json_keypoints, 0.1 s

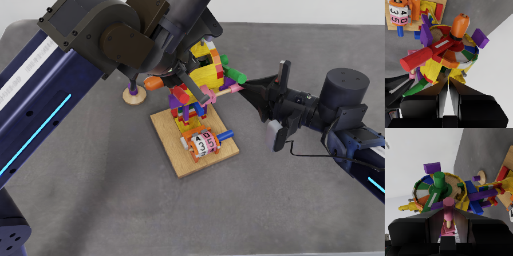R 375 -115 241, 55 81 -22, -23 -11 -97, 14. L 359 14 327, 61 -20 -77, 67 65 37, 0. Camera 8 -2 700, 51 -2 -86, 0 -100 2
{"right": {"points": [309.4, -211.6, 267.3, 379.4, -113.1, 257.3, 371.4, -116.7, 224.2]}, "left": {"points": [285.7, 38.5, 419.1, 365.8, 20.6, 330.9, 352.4, 7.7, 323.6]}}

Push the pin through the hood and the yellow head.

{"right": {"points": [309.7, -211.6, 267.4, 378.0, -113.8, 250.6, 373.3, -115.9, 231.3]}, "left": {"points": [289.5, 17.4, 409.1, 368.4, 1.7, 319.5, 354.7, -10.6, 311.8]}}
